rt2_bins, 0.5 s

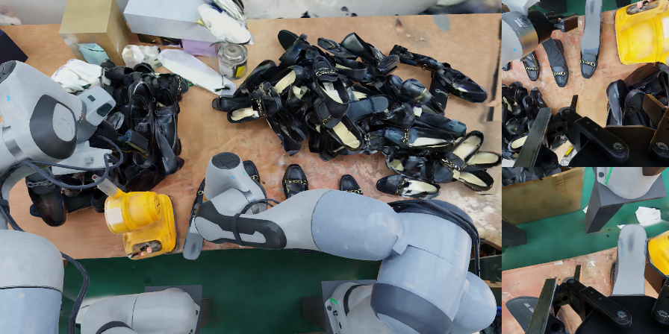R 224 157 153, -35 18 -92, 17 98 13, 88. L 384 341 403, 0 -30 -95, 1 95 -30, 88. Camera 51 53 1123, 38 -2 -92, -3 -100 1

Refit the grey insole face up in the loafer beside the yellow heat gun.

0 119 151 121 129 129 125 0 128 128 128 128 128 128 0
